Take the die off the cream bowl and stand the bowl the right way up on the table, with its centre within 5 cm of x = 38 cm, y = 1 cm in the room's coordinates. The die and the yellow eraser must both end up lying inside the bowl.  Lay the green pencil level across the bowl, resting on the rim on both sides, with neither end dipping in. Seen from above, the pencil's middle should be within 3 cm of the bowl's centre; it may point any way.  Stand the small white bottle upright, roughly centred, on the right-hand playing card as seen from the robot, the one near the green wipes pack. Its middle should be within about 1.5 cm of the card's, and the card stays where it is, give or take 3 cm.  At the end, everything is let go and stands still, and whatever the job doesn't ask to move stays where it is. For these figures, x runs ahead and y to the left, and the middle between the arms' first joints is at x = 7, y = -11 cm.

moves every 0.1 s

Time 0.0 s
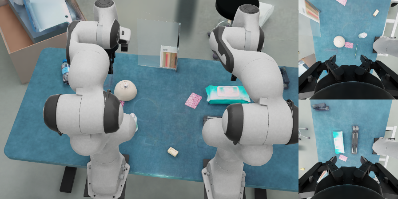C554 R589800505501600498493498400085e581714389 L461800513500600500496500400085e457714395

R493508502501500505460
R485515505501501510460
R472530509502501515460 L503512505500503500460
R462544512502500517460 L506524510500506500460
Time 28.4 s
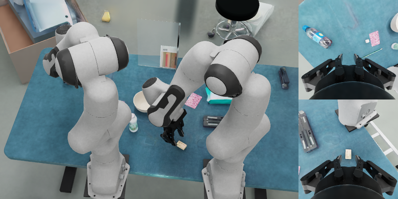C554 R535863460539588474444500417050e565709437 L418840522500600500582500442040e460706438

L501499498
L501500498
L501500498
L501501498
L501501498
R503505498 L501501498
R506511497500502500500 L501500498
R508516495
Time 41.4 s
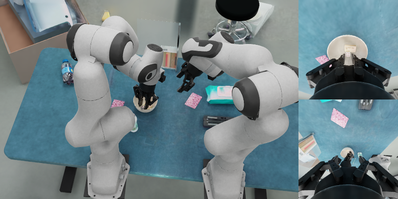C554 R534824509450587500500499400075e588707412 L494864507485597479582501443027e463711459

L507474510499500499506
L515459525501508494500
L520447539504517490500
L500445541506523486500
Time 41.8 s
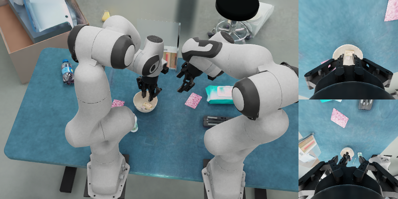C554 R534824509450587500500499400075e588707412 L500856516492598483577495437030e464710454

L478448535507525485500
L447464515507526484500
L426479497507527484500
R487504496 L414490483507528483500
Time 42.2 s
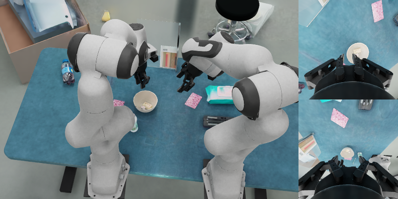C554 R533824509450586500500499400075e588707412 L488846524507599490558488420030e467707443

R473508492 L412496476509528482500
R451515486 L415502471510528481500
R435521482 L420507468511528480500
R427527474502501498500 L432519460512529480500
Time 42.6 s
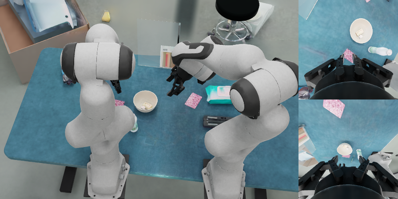C554 R519827503448585498501499400075e585706415 L462847517522597493533486407030e463706437

R427530468501502497500 L443530453511529479500
R434531460501503497500 L456539448511528479500
R440531455501503497500 L464546447510528478500
R453527459501504497500 L474542455509527478500
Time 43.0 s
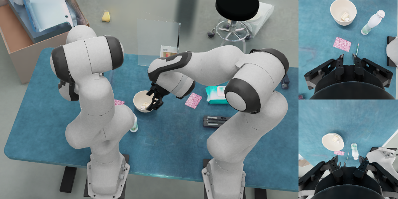C554 R498835489448585497502497400075e579706421 L445858501539592494504492400030e455707442

R463523465502503497500 L481537465509527478500
R480515482503503497500 L492523482507519483500
R492508496503502497500 L500511497505511488500
R500503506504502498500 L505502507504506492500
